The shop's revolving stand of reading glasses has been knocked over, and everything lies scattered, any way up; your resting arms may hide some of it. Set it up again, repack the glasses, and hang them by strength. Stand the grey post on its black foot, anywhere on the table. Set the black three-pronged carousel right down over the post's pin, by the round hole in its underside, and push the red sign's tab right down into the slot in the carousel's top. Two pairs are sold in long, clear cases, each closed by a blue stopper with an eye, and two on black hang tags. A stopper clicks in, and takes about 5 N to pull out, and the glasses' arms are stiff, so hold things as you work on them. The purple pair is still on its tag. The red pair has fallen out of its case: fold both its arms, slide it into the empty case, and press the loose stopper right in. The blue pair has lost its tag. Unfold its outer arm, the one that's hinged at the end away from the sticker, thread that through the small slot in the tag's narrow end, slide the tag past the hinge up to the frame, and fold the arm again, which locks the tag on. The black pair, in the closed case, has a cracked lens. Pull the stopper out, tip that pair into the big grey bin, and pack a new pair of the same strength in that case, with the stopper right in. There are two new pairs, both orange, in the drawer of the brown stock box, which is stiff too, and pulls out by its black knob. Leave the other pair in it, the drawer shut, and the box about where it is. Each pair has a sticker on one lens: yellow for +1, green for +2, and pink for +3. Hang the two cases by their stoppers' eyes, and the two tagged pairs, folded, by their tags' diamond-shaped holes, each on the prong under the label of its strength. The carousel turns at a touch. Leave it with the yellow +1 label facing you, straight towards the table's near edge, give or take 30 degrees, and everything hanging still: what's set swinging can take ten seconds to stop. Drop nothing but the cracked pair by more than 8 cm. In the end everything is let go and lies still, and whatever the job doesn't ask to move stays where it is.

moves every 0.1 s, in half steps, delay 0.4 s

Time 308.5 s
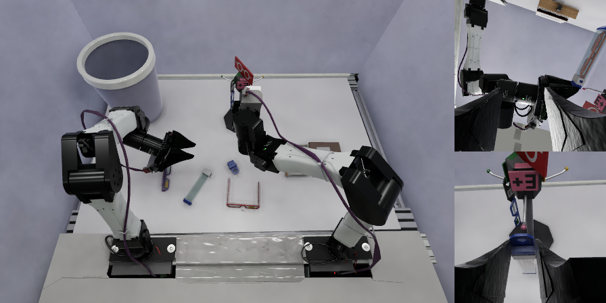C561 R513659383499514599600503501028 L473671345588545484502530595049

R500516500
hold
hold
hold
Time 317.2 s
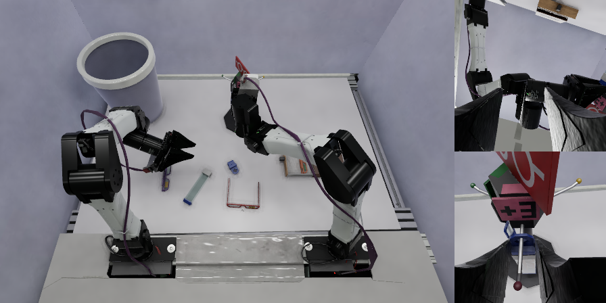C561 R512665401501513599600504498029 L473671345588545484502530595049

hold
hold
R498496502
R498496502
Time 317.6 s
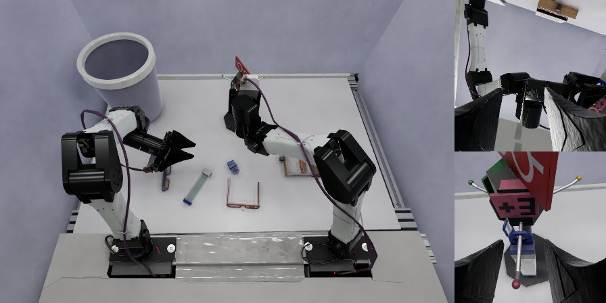C561 R512666401501514599600503498049 L473671345588545484502530595049

R498494502
R498494502
R498494502
R498494502
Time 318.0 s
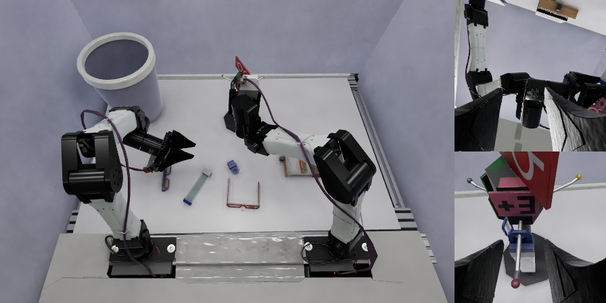C561 R513667401501515599600502498049 L473671345588545484502530595049

R498494502
R498494502
R498494502
R498494502
R498494502
R498494502
R498494502
R498494476 L511498507511508509481
R497494452 L521494515523516518481
R497494428 L530492524534522526465
R503492410 L534490528540528529478
R501480402504502504500 L532492526542528531475
R507472405507504508500 L528494528542528531489
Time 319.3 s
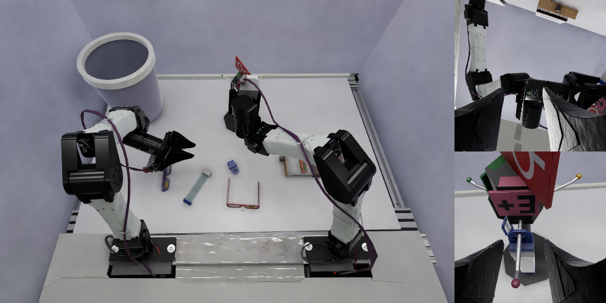C561 R513667401501515599600502498049 L473671346586548483503528596032

R527476408507508508500 L526496526540526531495
R546484408505508508500 L524498526540524531500
R549488424505508508500 L518502523532520526500
R557486428505508510500 L516504523530518524500
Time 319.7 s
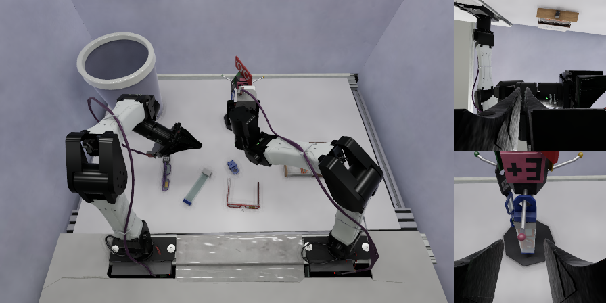C561 R511668390499517599600499501049 L478669349578560482513513598003

R561486429505506510500 L516502523530518522500
R567494423505506508500 L518504525530520522500
R568492419505506508500 L520504527532522522500
R568494419505506508500 L520506529532522522500
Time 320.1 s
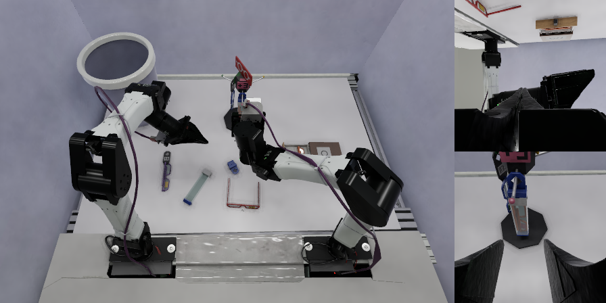C561 R516666377500515599600499500049 L483667352567573485524498597000

R566498421502504506500 L518512529530522522500
R570504421500504504500 L520516529530522524500
R572510421 L520518531530524526500
R573518423498506498500 L520514531530524524500
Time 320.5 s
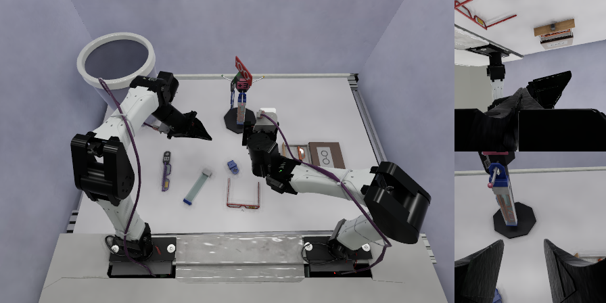C561 R525665367500514599600501500049 L486664355559580490533488594000

R554524444496506496500 L523512536534526528500
R538528465496506494500 L523512536536528529500
R523532482495506492500 L527512538540530533500
R517536487495504492500 L527510538541532535500
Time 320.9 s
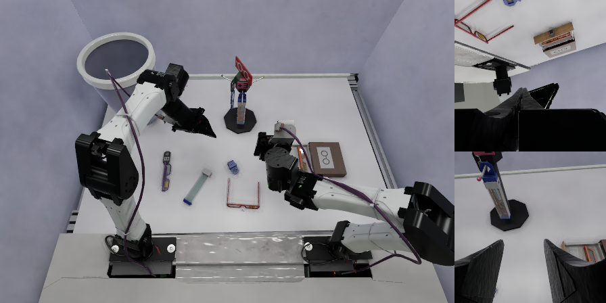C561 R533662357499512599600505500049 L488664357551586495541481589000

R515532487495504492500 L527510540541532537500
R513530487496502494500 L525510542543532537500
R511524489496502494500 L521512541541530539500
R508514493 L521512541541530539500
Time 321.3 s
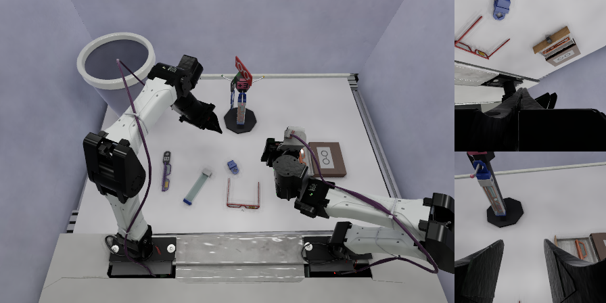C561 R537661353501511599600506499049 L494662361539592506556471578000

R504504498 L523508544543530539500
L523508546545532539500
L524508548545532539500
L524506550547530539500
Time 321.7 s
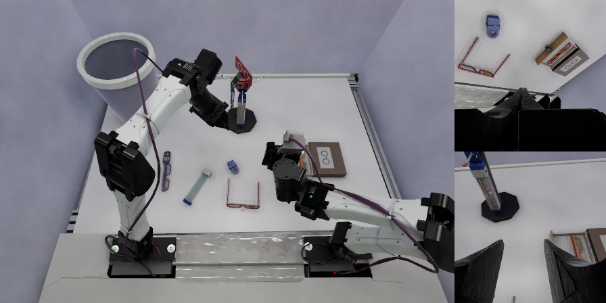C561 R538665352501513599600502498049 L498660364529594517569467565000

L526502556549530539500
L530498560551530536500
L535494564553530536500
L535490566553530534500
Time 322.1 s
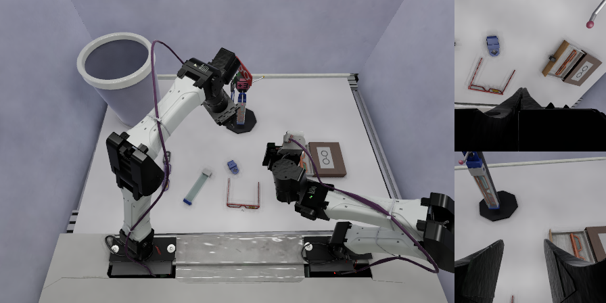C561 R538665352502514599600502498049 L503660367517594531583470546000

L537488568555530534500
L539486567555530534500
L539484567552528532500
L537488562548524531500
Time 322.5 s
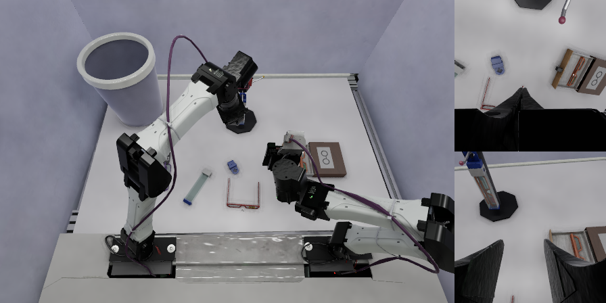C561 R538665352502514599600502498049 L507659370509589545593477527000

L530492558544520527500
L522496551534514520500
L519502545529512518500
L519502541527510518500
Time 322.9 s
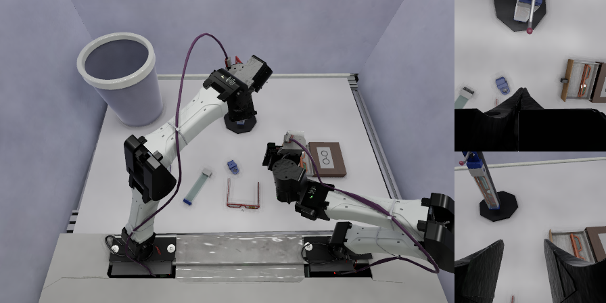C561 R538665351502514599600502498049 L512657374506580560599485509000

L523502538529512518500
L527502534529512518500
L524504532527510516500
L518498529523506512500
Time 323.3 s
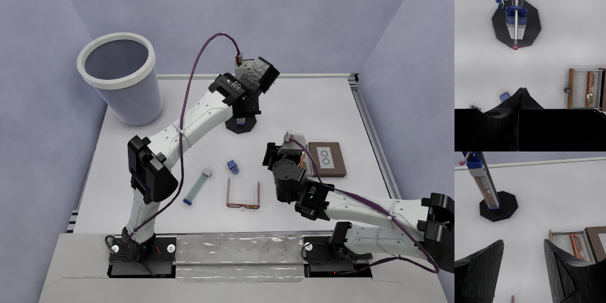C561 R538665351502514599600502498049 L514655378506573568600491501000

L512494527519502507500
L510496523516500505500
L510500521514498503500
L507500520512498503500
